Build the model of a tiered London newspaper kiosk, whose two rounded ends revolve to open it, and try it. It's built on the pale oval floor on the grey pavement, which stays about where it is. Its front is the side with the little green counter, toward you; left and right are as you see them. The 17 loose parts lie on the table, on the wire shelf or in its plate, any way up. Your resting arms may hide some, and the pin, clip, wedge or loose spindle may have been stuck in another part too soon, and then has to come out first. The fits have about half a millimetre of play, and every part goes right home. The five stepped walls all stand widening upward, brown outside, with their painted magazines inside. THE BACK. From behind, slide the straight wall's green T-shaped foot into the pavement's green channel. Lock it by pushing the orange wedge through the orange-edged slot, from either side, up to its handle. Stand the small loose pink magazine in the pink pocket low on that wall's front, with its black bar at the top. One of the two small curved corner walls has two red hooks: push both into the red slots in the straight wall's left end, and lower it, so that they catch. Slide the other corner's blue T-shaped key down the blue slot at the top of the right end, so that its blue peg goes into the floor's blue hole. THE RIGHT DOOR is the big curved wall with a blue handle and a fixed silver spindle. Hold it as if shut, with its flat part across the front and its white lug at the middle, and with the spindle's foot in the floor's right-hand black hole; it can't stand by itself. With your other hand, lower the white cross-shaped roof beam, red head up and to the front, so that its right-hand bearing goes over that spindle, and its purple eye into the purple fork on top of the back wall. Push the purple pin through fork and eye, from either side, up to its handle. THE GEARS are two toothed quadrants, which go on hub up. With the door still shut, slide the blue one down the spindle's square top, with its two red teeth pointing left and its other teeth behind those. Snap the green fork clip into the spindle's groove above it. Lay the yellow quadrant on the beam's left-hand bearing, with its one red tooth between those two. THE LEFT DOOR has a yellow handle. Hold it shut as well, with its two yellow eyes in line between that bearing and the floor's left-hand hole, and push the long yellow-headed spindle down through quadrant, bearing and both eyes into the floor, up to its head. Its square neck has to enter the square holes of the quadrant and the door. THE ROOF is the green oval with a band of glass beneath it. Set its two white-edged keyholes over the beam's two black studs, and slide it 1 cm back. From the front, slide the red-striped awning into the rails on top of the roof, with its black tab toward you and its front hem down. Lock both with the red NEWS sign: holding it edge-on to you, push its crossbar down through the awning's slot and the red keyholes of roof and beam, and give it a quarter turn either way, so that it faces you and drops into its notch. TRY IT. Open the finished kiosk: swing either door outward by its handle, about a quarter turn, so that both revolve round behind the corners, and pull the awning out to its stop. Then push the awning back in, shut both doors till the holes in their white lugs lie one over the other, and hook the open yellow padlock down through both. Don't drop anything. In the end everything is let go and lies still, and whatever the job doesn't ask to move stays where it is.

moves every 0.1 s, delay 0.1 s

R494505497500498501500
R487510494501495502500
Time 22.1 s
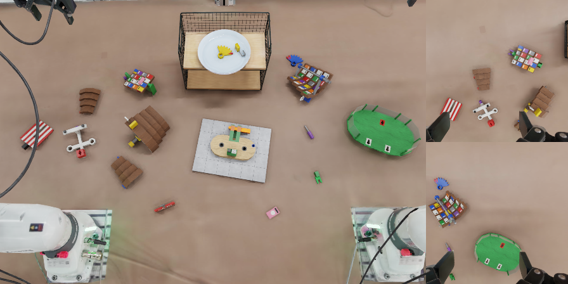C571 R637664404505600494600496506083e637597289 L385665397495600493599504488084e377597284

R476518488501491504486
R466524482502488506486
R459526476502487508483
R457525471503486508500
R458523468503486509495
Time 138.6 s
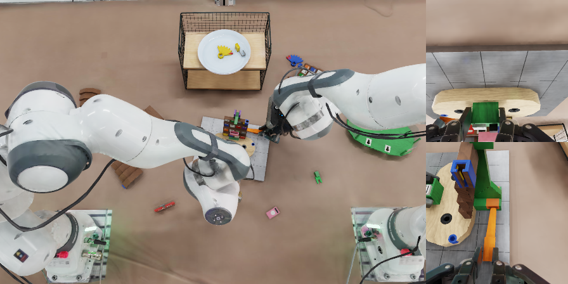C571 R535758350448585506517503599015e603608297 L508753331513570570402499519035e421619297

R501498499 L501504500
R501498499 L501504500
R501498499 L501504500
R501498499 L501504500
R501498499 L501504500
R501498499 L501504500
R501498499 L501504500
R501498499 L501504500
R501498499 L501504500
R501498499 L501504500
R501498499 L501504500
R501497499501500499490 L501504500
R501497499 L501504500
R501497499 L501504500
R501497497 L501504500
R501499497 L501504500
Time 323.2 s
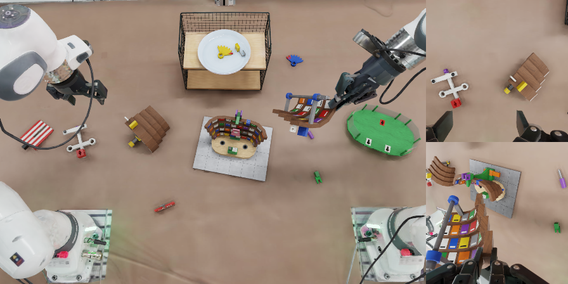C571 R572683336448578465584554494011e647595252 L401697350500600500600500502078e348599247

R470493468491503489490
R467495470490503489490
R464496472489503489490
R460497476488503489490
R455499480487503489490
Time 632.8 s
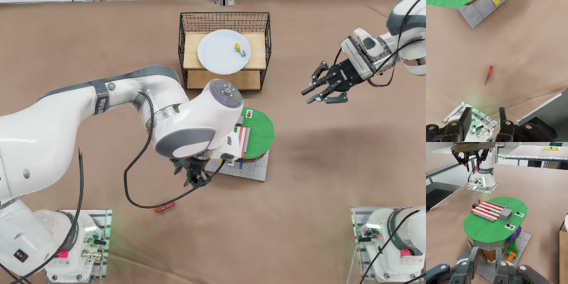C571 R560695353418550471466499594023e636594276 L467701290464591478562506422035e391595264

L467575486494520504500
L478582492495518504500
L484585496495517504500
L492573498496516504500
L497561499496514504500
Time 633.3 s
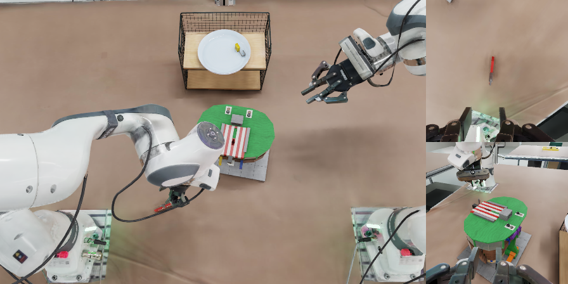C571 R560695353418550471466499594023e636594276 L455729285458588480548503412035e394596266

L503538501497511503500
L506520503498508501500
L507507505500507500500
L508500507501507500500
L508499507501507500500
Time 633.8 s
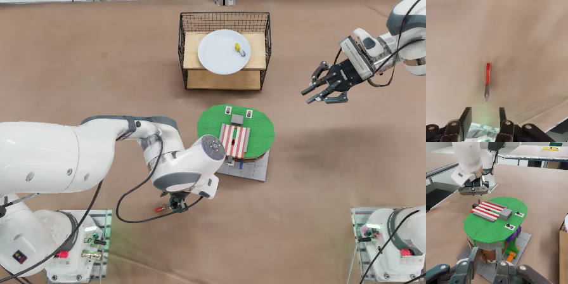C571 R560695353418550471466499594023e636594276 L454738283455587478545501411035e400598273

L507499507501507500500
L507499505500505500500
L505500502500503501500
L502501500
L500502499
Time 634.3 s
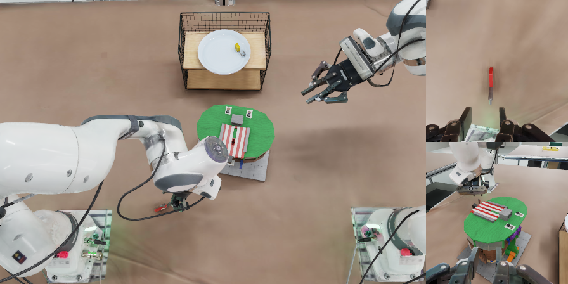C571 R560695353418550471466499594023e636594276 L456738285455588482540502408035e400599273

L499502499
hold
hold
hold
hold
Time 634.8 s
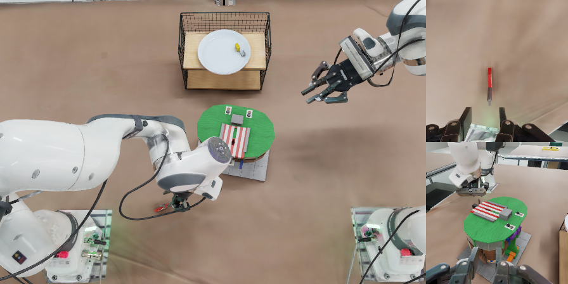C571 R560695353418550471466499594023e636594276 L456738285454587482539501408035e402599274

hold
hold
hold
hold
hold
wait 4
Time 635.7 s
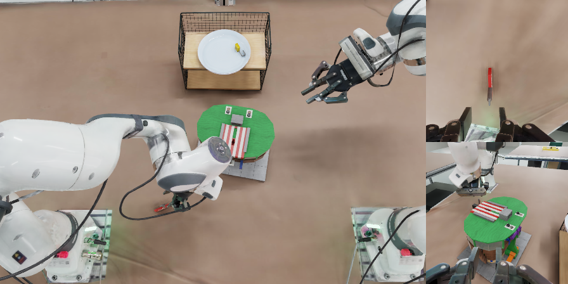C571 R560695353418550471466499594023e636594276 L456738285453587481540502408035e402599275

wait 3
L497503499
L496507498499501500500
L493513496498501500500
L490520494497501500500
L490524494497501499500
L491526494497501499500
L493526495497501498500
L494524495497501498500
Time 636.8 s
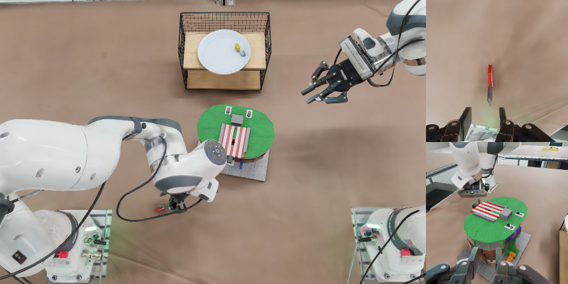C571 R560695353418550471466499594023e636594276 L452743283452586481540501408035e402600275

L495524496498501498500
L494523496
L494523496
L494523495
L495522495
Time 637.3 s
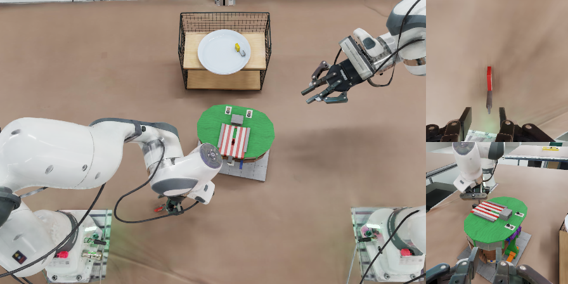C571 R560695353418550471466499594023e636594276 L449748282453586480539500408035e404601277

L496521495
L497518495
L498516496
L499513497
L500512497
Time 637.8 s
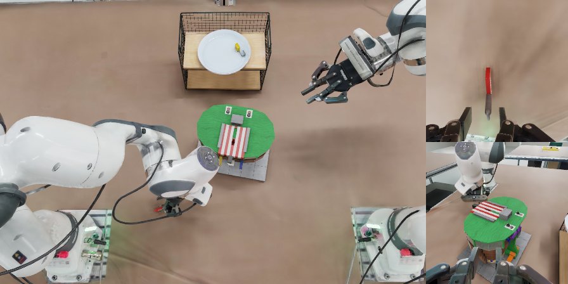C571 R560695353418550471466499594023e636594276 L448750282453586480539500408035e405601278

L501511497
L501511497
L501511497
L500509497
L500507498
